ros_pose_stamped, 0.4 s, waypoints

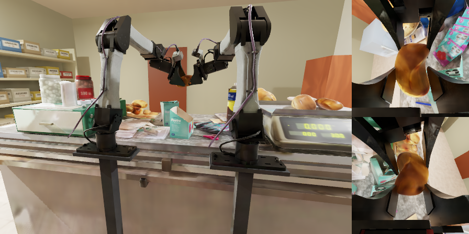R 423 -25 243, 26 93 -27, 90 -13 42, 52. L 429 17 246, 23 -91 -35, -82 1 -57, 67. Camera -476 -106 243, 96 18 -22, 18 -98 0
right_pose: {position: {x: 0.4228, y: -0.0249, z: 0.2432}, orientation: {x: -0.513, y: -0.611, z: -0.550, w: 0.248}}
right_gripper: {position: 0.0520}
left_pose: {position: {x: 0.4289, y: 0.0172, z: 0.2461}, orientation: {x: 0.451, y: -0.686, z: 0.539, w: 0.189}}
left_gripper: {position: 0.0672}

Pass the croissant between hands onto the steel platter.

right_pose: {position: {x: 0.4216, y: -0.0253, z: 0.2452}, orientation: {x: -0.512, y: -0.611, z: -0.550, w: 0.248}}
right_gripper: {position: 0.0451}
left_pose: {position: {x: 0.4288, y: 0.0171, z: 0.2461}, orientation: {x: 0.451, y: -0.686, z: 0.539, w: 0.190}}
left_gripper: {position: 0.0870}
